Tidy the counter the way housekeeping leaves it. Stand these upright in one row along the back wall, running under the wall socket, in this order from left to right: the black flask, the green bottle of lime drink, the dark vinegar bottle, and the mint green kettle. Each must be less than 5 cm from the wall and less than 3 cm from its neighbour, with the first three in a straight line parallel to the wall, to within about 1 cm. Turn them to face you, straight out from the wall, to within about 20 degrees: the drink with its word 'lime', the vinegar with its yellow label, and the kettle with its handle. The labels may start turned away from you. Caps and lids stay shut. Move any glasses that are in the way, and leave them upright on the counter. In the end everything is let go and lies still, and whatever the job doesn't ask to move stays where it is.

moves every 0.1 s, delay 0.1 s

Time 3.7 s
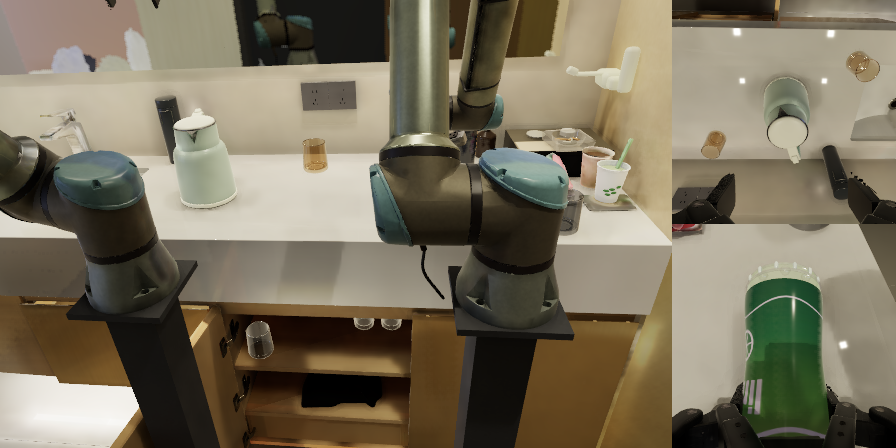C530 R561644519540591488470500405061 L392520510502588548400498508088

R499499499500500500460
R499495500500500500460
R500491500
R500482500
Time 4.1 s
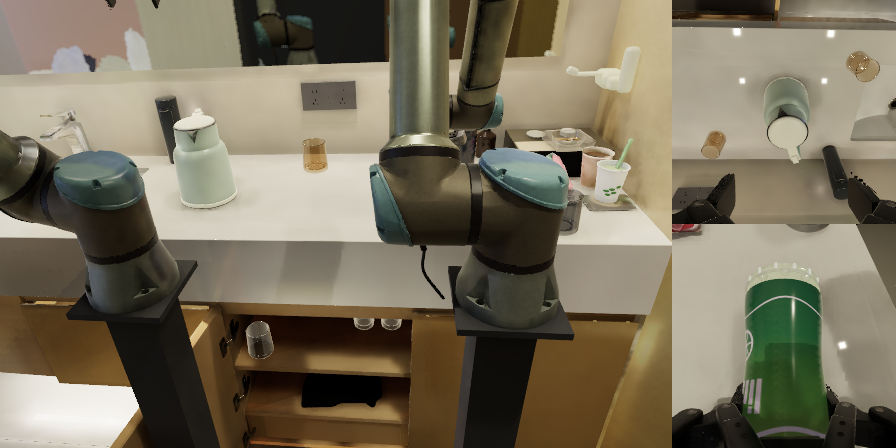C530 R561643518540591487470499405062 L392520510502588548400498508088

R500476501
R500475502
R500478502
R500487502
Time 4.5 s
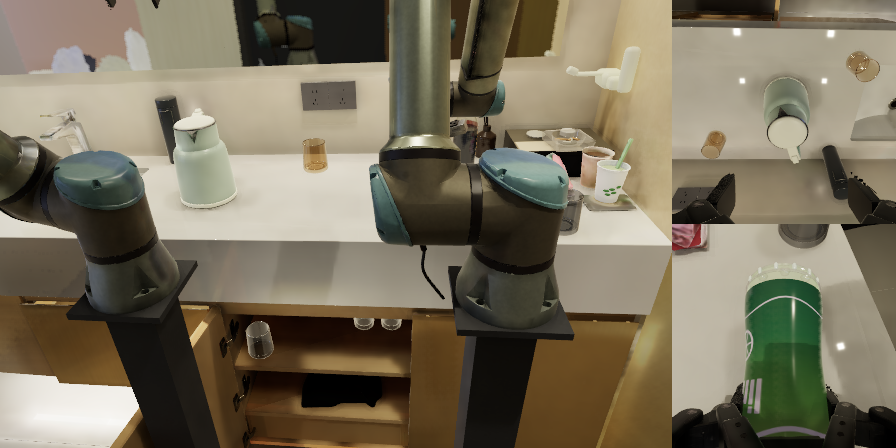C530 R561635518540591487470499405062 L392520510502588548400498508088

R500493501
R500498501
hold
hold
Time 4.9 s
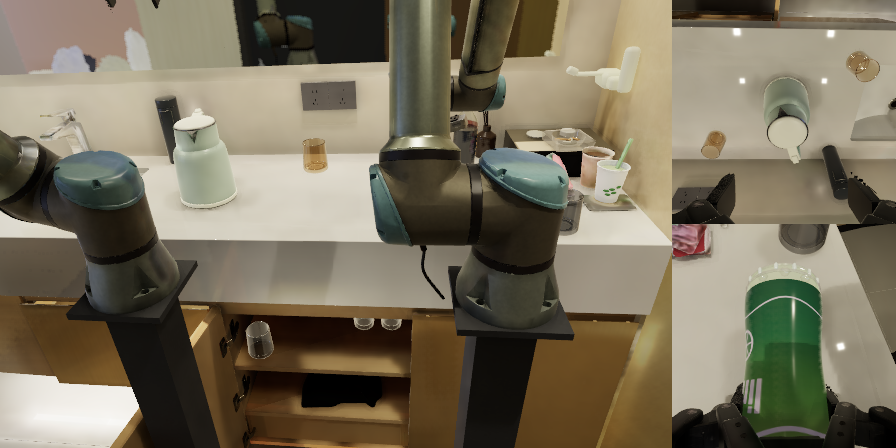C530 R561634518540591487470500405062 L392520510502588548400498508088

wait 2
R500491500501501504490 L509511509499500499500
R499483498503503508490 L518522518
R499480498507506518490 L532539532497500499500
R497485497510509525490 L538546539497500499500
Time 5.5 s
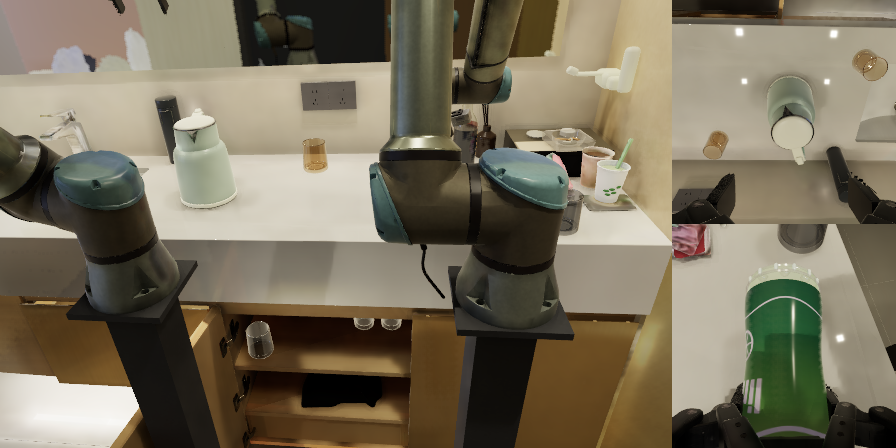C530 R560629518531595489467500406062 L398527516503588547400500508088

R498487498513510530490 L543554545495500500500
R497488499513510529490 L543555546495501500500
R497489499514510529490 L544556546494501501500
R497489500515510528490 L544556546494501501500
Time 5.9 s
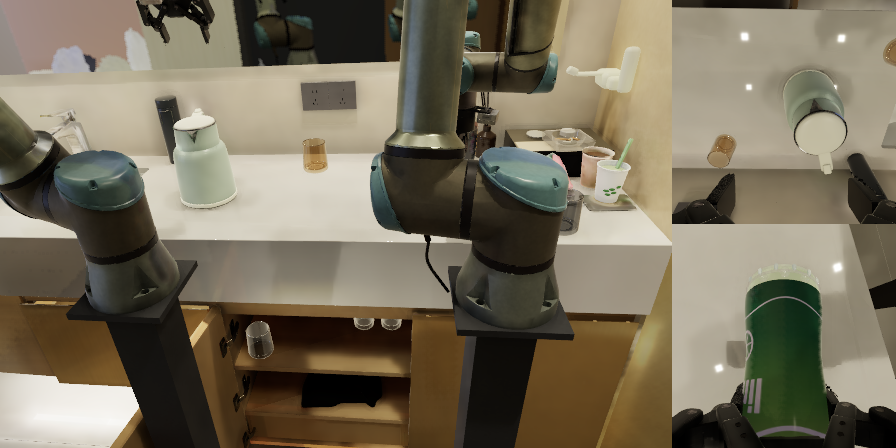C530 R559624518493600503455500411062 L413546533504591542400500509088

R497489500517511528490 L545556545493500501500
R498489501518511527490 L544556546493500501500
R498489501519511527490 L544556546493500500500
R498488502519510527490 L544556546494501500500
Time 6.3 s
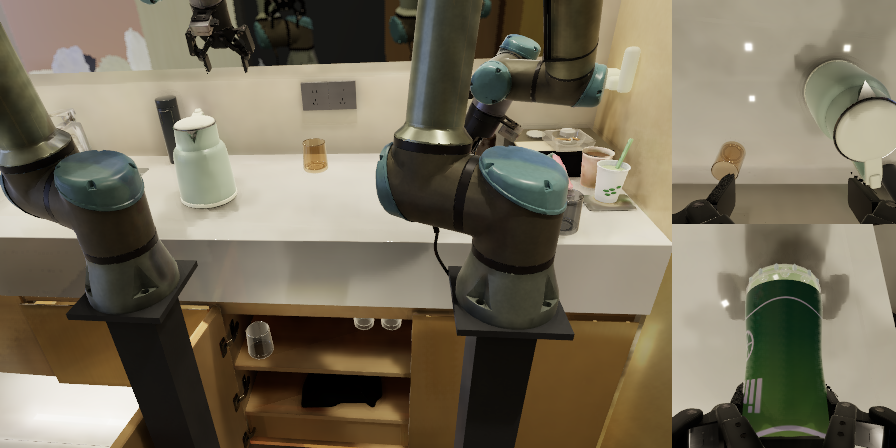C530 R558620518461588527443500418062 L428567550503594534400500509088

R498488504520510526490 L544555546494501500500
R498489505520510525490 L545555546494501501500
R498494507520510523490 L544555547493500501500
R499498509519509521490 L545556546494500501500
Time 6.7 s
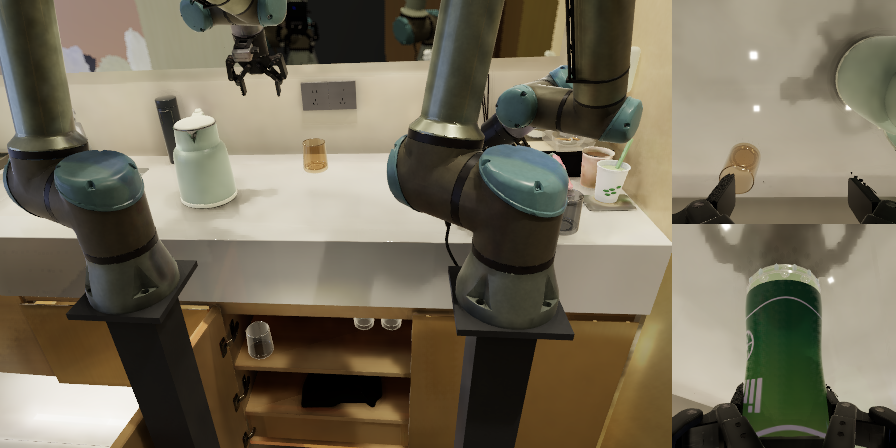C530 R558616520442563552433500425062 L444586567502596526400500510088

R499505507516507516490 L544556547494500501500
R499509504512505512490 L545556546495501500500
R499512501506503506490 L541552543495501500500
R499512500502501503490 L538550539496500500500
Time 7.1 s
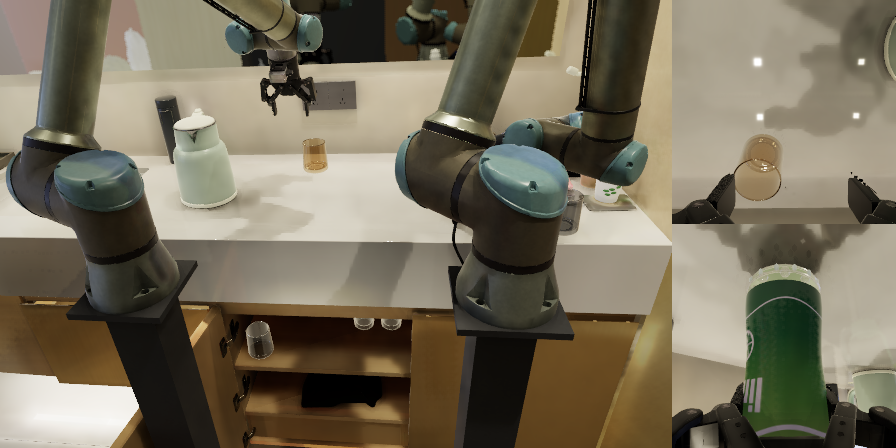C530 R558618522437543565428500430062 L459606584502598520401500510088

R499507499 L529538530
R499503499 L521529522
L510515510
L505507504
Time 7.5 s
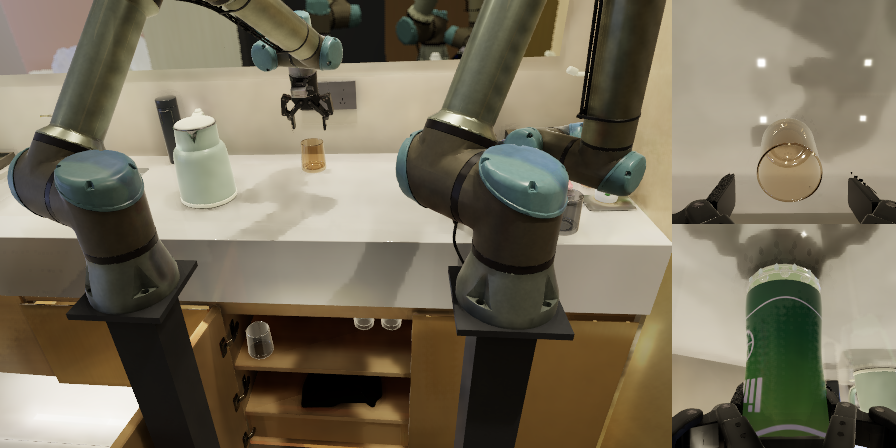C530 R557620522437543565428500430062 L468617593502598518401500510088

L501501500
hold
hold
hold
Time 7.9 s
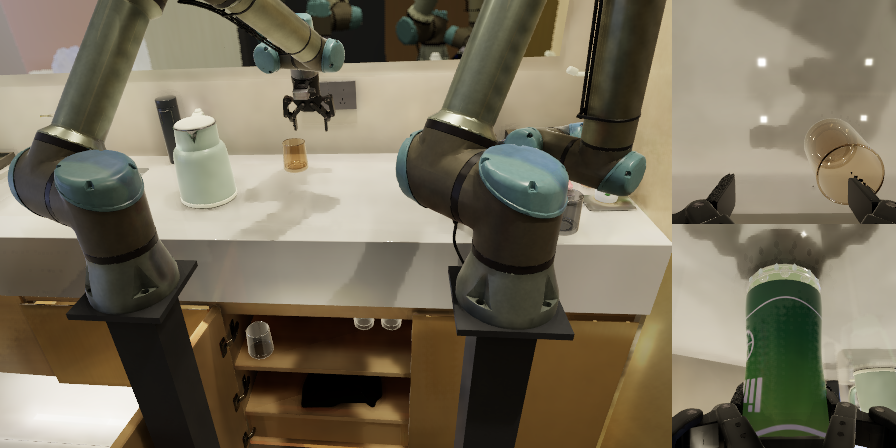C530 R558620522437543565428500430062 L468617593502598518401500510088

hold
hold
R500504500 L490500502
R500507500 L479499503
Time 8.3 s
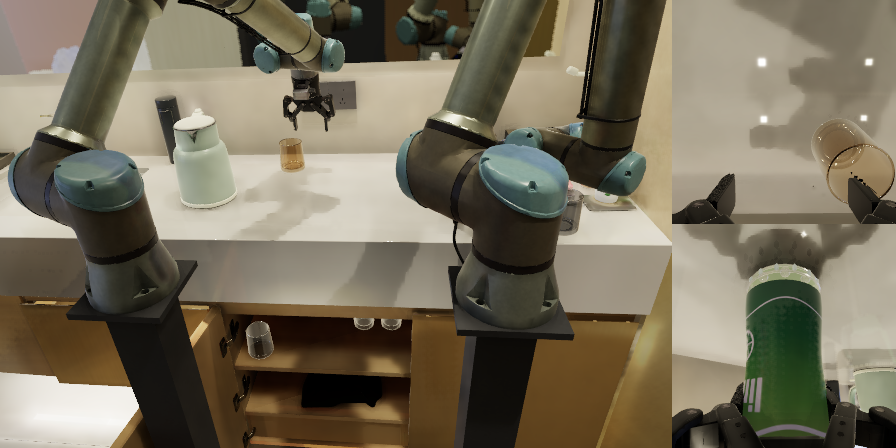C530 R558620522437543565428500430062 L468618593502598518401500510088

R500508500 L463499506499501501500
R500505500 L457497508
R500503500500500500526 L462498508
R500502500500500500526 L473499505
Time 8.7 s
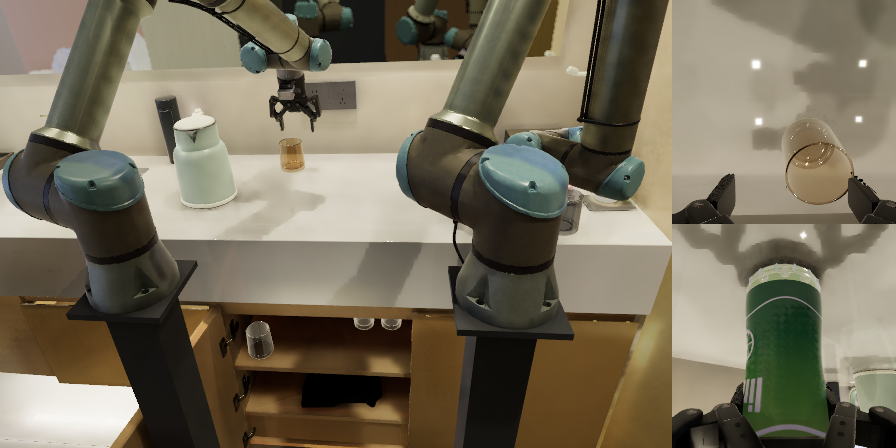C530 R557622522437542565428500430062 L454618595501599516401499511088

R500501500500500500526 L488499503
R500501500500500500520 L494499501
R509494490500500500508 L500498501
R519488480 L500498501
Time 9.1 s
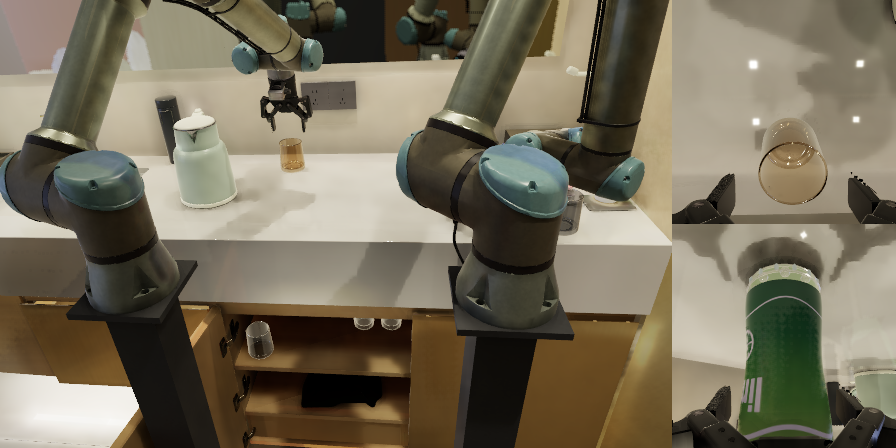C530 R558622522437542565428500430087 L451618596501599517401499511088

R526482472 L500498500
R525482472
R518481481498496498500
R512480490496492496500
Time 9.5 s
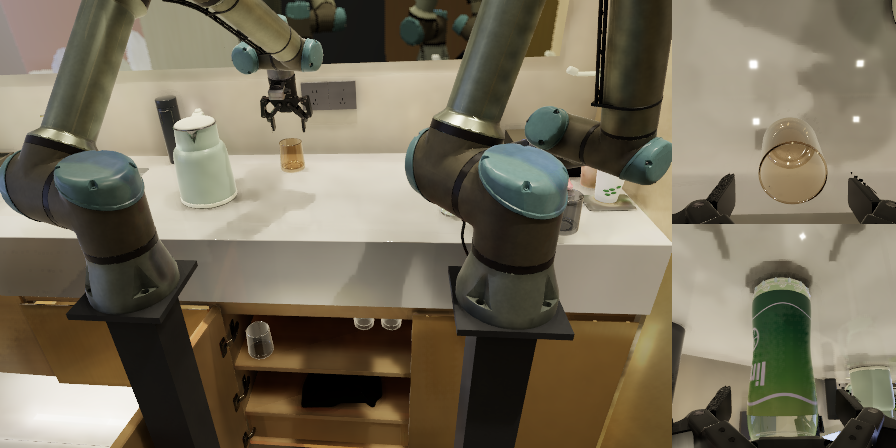C530 R567616512437543564429500430087 L451618596501599517401499511088

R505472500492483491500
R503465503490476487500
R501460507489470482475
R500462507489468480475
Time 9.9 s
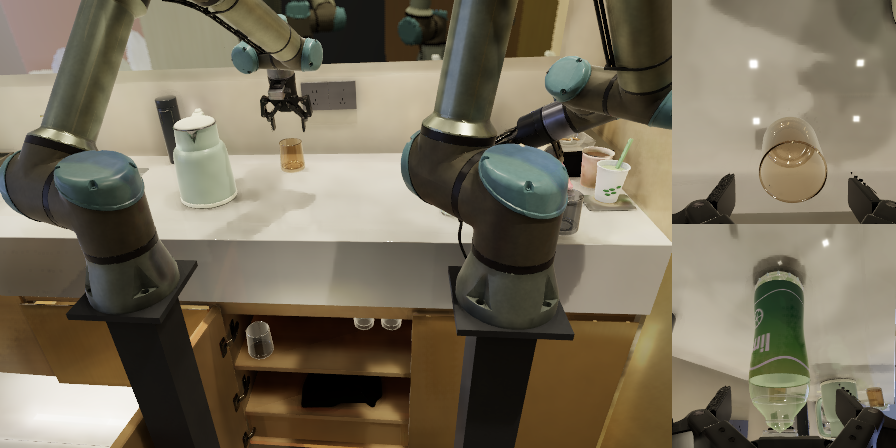C530 R569604513430559541450500414087 L451618596501599517401500511088

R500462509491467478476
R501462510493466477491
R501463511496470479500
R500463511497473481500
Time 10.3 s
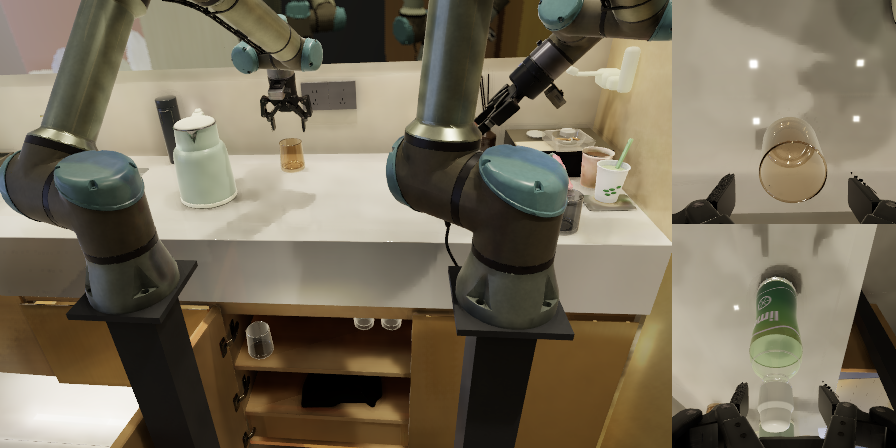C530 R569590517440580507489500401062 L451618596501599517401500511088

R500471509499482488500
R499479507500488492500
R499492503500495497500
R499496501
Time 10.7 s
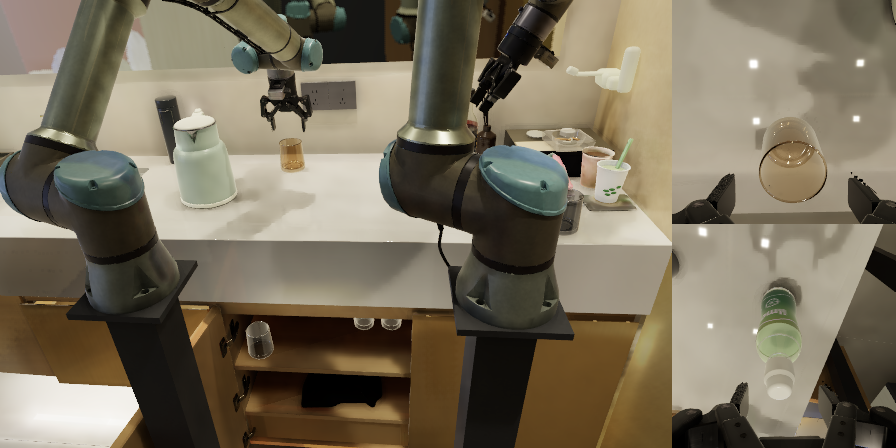C530 R569582520450586497507500400062 L451618596501599517401500511088

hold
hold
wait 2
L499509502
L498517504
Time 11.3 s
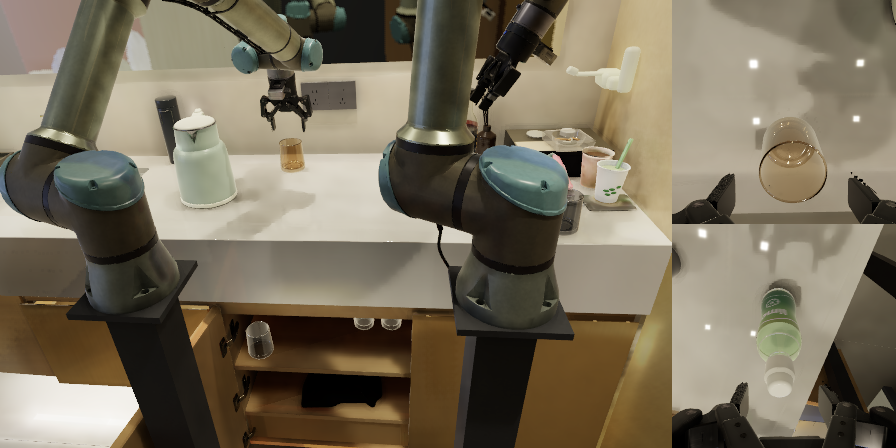C530 R569582519450587496507500400062 L451618596501599517401500511088

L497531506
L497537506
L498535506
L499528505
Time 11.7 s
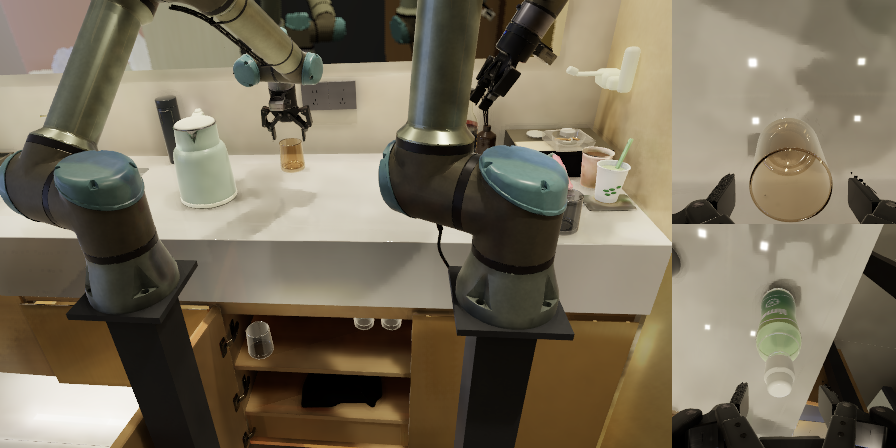C530 R569582519450587496507500400062 L450629598501599517401500511088

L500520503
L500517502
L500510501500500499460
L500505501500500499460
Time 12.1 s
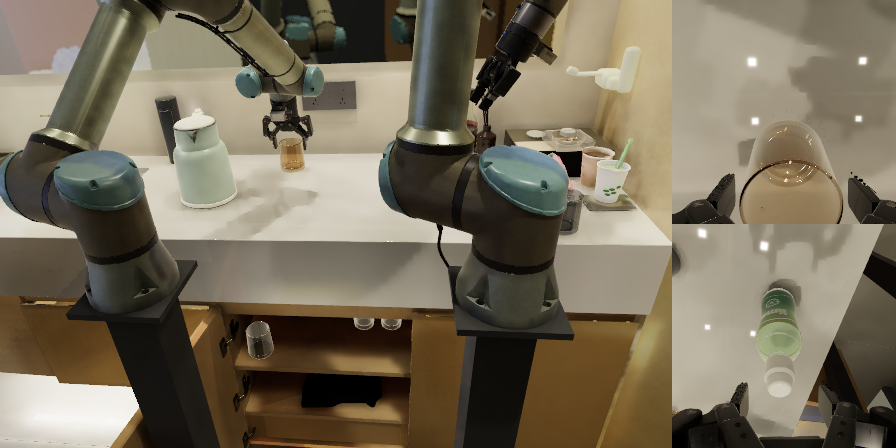C530 R569582519450587496507500400062 L450634599502599517401500511087

L499502500500500500460
L499502500500499501460
L499503500500499501460
L500503499499500500460
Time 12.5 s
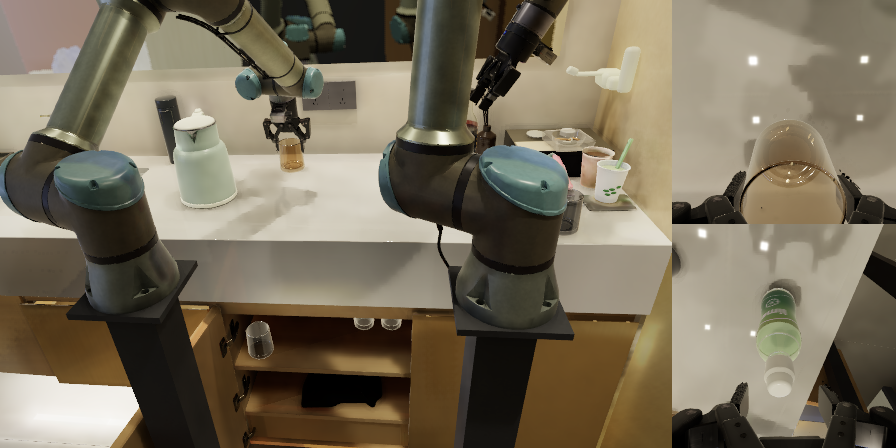C530 R569582519450587496507500400062 L450634599502598518401500510072

L500499499
L500496499
L499487500
L499479501
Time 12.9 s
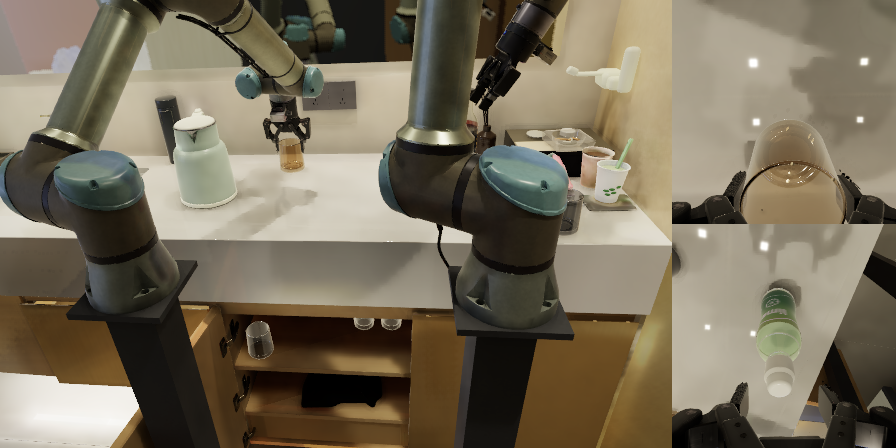C530 R569582519450587496507500400062 L450634599502599516401500511072

L500477501
L500481501
L500489501
L500494501
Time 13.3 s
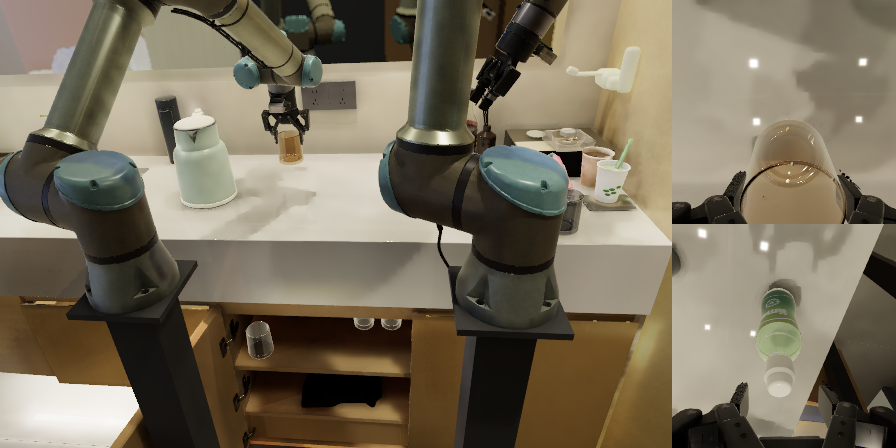C530 R569582519450587496507500400062 L450627599502599516401500511072

L500498501
L500498501
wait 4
L489501505500498500490
L478502509500496500490
